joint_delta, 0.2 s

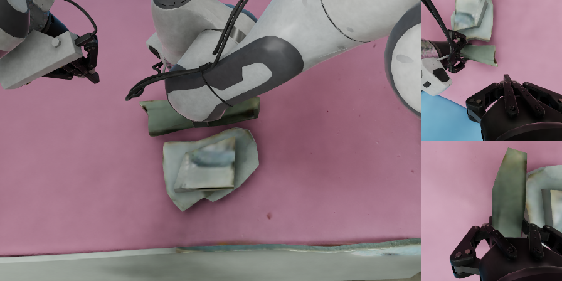R joints 10 38 31 -109 -31 140 -35, 478 122 47, 1 0 -100, -100 -6 -1, 62. L joints -12 -5 22 -141 -23 136 11, 472 314 188, 7 -29 -95, -25 92 -30, 0. Camera -1 -2 847, 45 11 -89, 5 -99 -10

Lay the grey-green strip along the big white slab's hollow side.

R502544499528480499465461 L499496501498499499501501
